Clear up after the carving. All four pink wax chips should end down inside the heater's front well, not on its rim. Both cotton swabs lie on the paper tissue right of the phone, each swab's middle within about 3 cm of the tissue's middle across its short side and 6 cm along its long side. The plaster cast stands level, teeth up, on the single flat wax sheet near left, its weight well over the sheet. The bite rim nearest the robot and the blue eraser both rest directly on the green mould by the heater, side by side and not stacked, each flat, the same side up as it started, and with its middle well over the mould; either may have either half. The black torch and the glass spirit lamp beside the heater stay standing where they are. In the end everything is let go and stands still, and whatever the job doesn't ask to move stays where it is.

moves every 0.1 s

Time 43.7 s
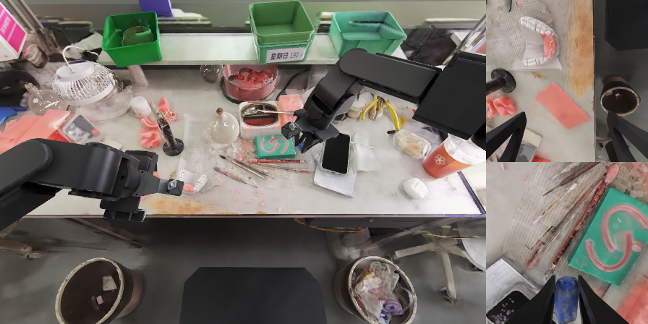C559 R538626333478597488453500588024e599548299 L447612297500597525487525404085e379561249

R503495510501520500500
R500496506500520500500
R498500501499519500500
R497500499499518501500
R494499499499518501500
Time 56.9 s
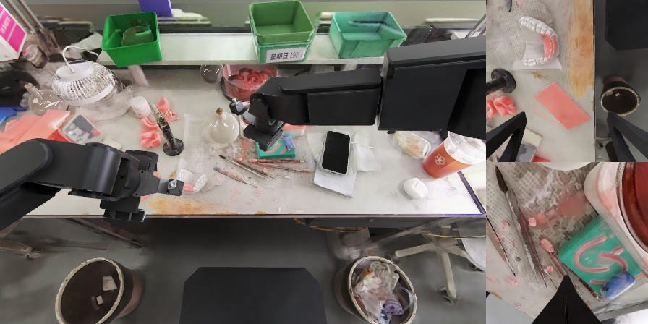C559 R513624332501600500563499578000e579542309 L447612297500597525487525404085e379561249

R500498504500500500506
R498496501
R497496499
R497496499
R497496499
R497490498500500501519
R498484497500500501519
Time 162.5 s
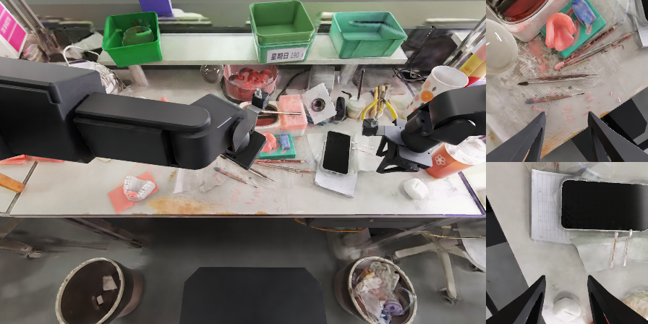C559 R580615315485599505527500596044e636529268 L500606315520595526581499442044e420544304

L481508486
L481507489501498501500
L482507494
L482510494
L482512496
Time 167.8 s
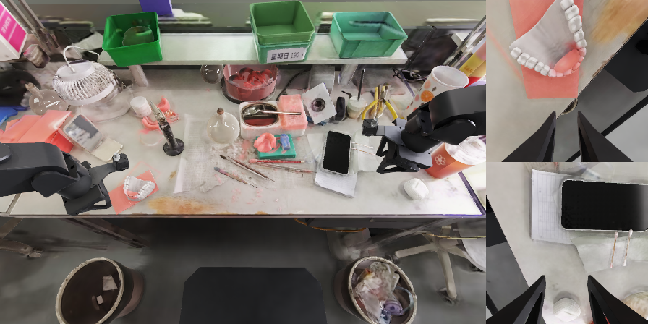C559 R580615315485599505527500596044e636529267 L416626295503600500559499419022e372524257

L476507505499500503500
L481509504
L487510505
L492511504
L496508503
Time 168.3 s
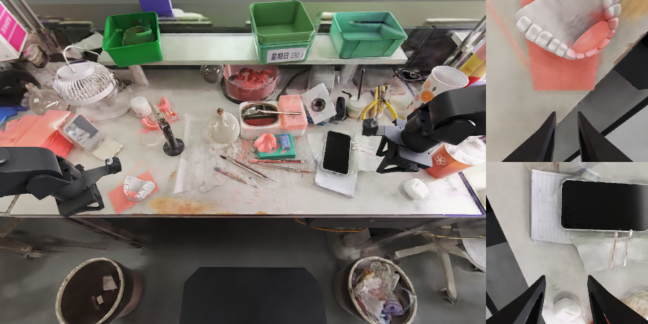C559 R580615315485599505527500596044e636529267 L410629295501600500560500420022e372525257

L499507504
L502508506
L503510505
L504511505e503511507
L507510507e504511508
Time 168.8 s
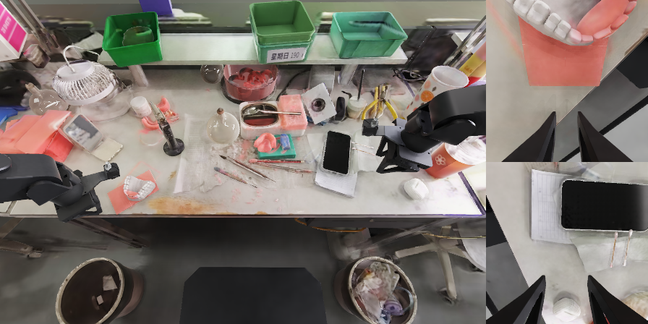C559 R580615315485599505527500596044e636529267 L408632293499600499560500420022e372526257

L509507510
L510502513
L512501514502503499500
L512501514502503499500
L513501513501503499500
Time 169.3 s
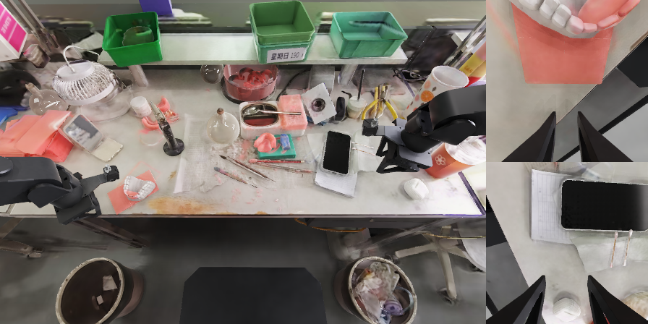C559 R580615315485599505527500596044e636529267 L407634293499600498561500420022e372527257

L513501513501502499500
L510500511
L504499506
L500500503
L501499503
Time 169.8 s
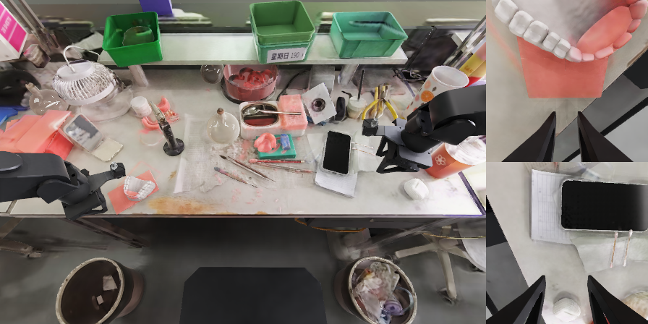C559 R580615315485599505527500596044e636529267 L409634295499600499559500419022e373528259

L502499502
L502499502
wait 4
L500503501
L500507503
L500510502
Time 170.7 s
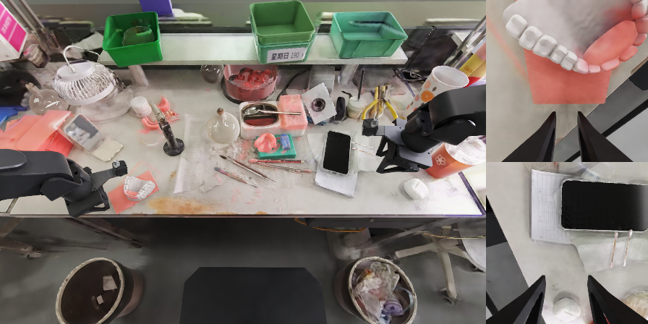C559 R580615315485599505527500596044e636529267 L410635297500600500559500419022e373529260

L499511499
L498510495
L497510494
L497508494
L498507494
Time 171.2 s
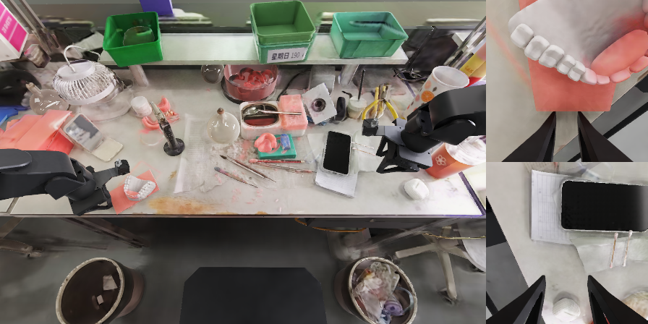C559 R580615315485599505527500596044e636529267 L411636298500600501559501419022e374529261

L499505496
L501504496
L502504498
L504503499
L506502500
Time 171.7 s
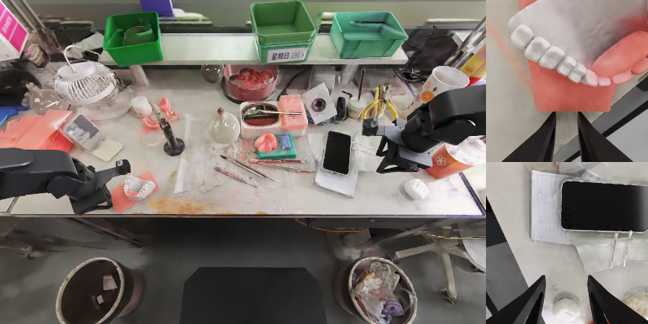C559 R580615315485599505527500596045e636529267 L411636298499600500559501420022e374530262

L508501501
L510501502
L511500503
L512500504
L513499504
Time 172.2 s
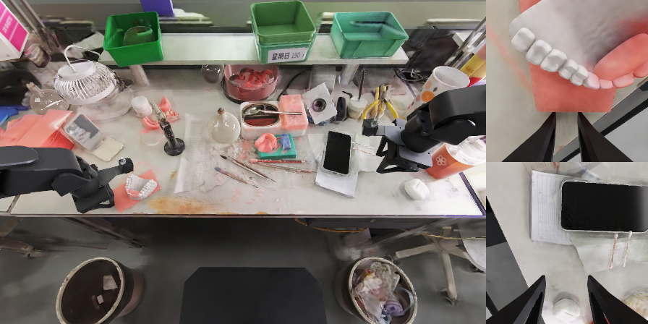C559 R580615315485599505527500596045e636529267 L412636299498600499560501420022e375530263

L509500503
L506500501
L504501500
L504503500
L500500500500500500500
L500500500
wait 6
L498493498
L495486497
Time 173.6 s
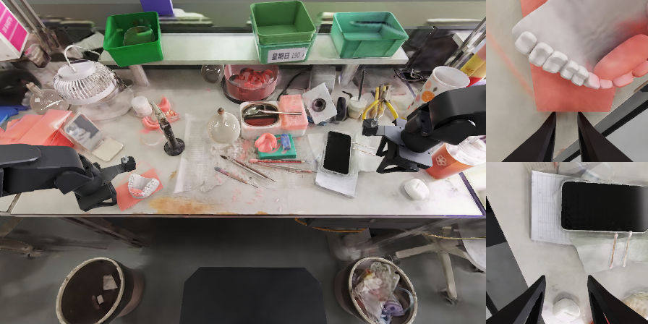C559 R580615315485599505527500596045e636529267 L413635300498600500559501419022e375530263

L491474494500499500523
L486465488500498500523
L478461485501497501513
L477463484500497501500
L483470486
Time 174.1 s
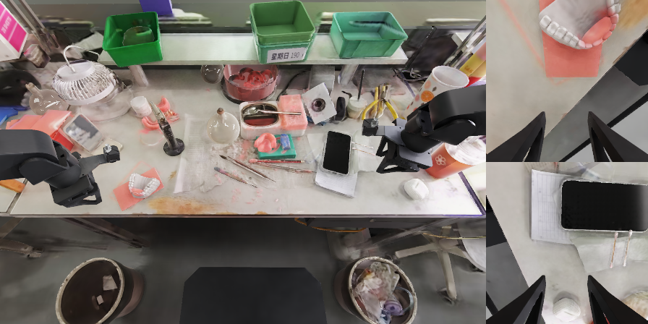C559 R580615315485599505527500596045e636529267 L410621299498600499558500418044e371523256

L485476489
L488486489
L489493490500497500500
L490497490
L489497490500497501500
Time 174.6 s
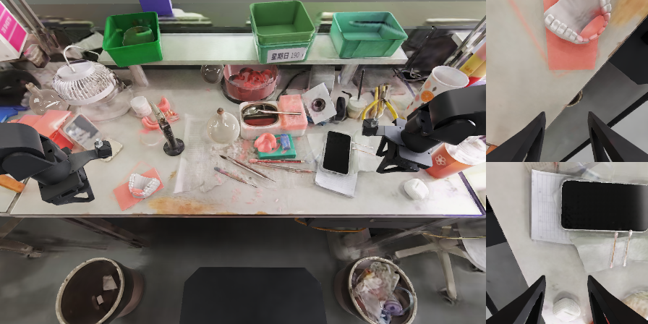C559 R580615315485599505527500596045e636529267 L410617298499600500558500418044e370520252

L489497490500497501500
L489497490500497501500
L491498493
L496499496
L499499497
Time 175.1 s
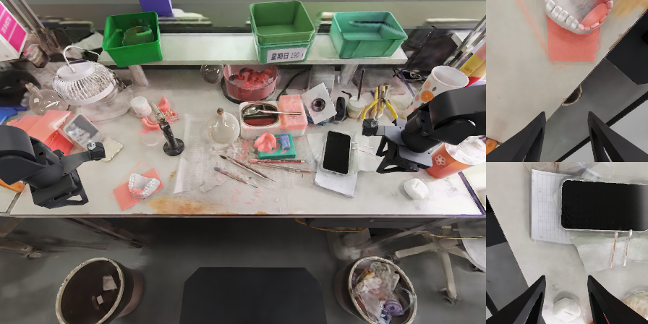C559 R580615315485599505527500596045e636529267 L407616296499600500560501420044e369519250

L499500498
hold
hold
hold
hold
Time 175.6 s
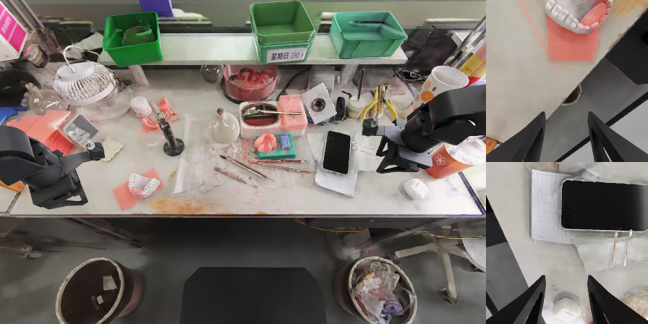C559 R580615315485599505527500596045e636529267 L407616296499600500560501420044e369519249

hold
hold
hold
hold
hold
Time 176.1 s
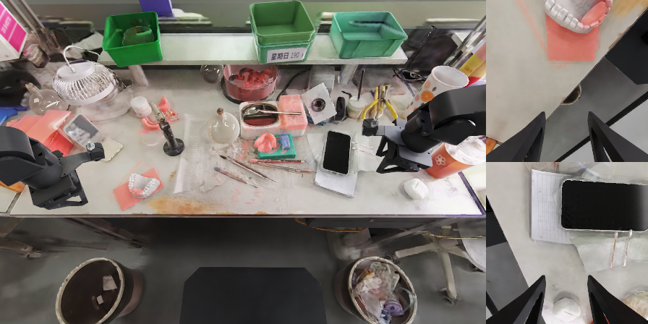C559 R580615315485599505527500596045e636529267 L407616296499600500560501420044e369519249

hold
hold
hold
hold
hold
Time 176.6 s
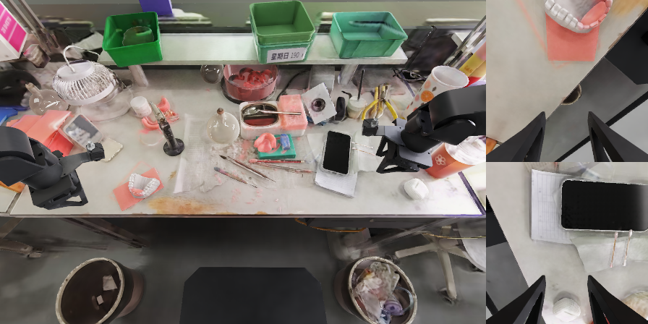C559 R580615315485599505527500596045e636529267 L407616296499600500560501420044e369519249

done
